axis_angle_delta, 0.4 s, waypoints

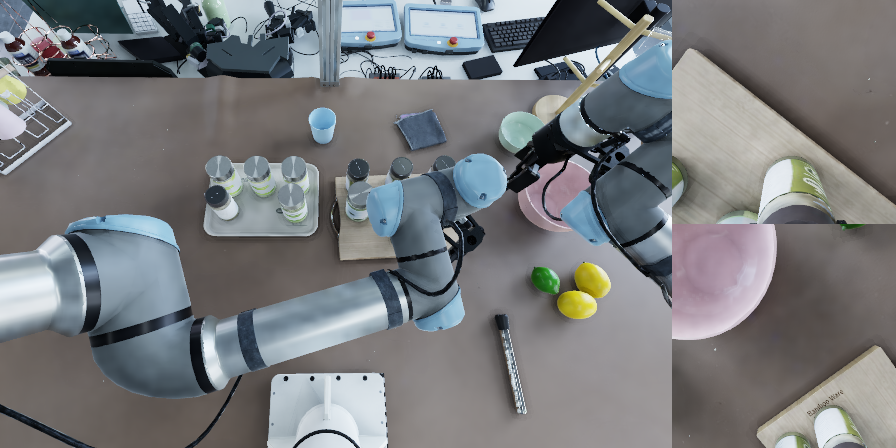R 533 -404 210, 7 11 -99, -82 57 0, 88. L 441 -197 110, 10 9 -99, -66 75 0, 57. Camera 197 -10 814, 34 -2 -94, -1 -100 1

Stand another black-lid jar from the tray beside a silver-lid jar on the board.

right gripper: 8.8
left position: -0.1 0.8 3.3; rotation: 0.12 -0.10 0.99 0.5; gripper: 7.0
